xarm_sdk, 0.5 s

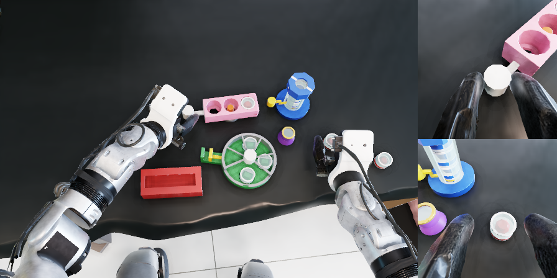R 357 -218 47, 85 5 -52, 5 -100 -2, 43. L 396 66 32, 69 -42 -59, -52 -85 0, 22. Camera 91 -8 723, 35 3 -94, 9 -100 0
right.set_servo_cartesian([356.6, -218.3, 47.4, -178.1, -58.5, 1.2])
right.set_gripper_position(528)
left.set_servo_cartesian([395.7, 65.6, 32.3, 179.7, -53.6, -31.1])
left.set_gripper_position(268)

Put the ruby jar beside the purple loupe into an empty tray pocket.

right.set_servo_cartesian([369.4, -224.6, 22.3, -178.9, -58.6, 2.0])
right.set_gripper_position(532)
left.set_gripper_position(0)
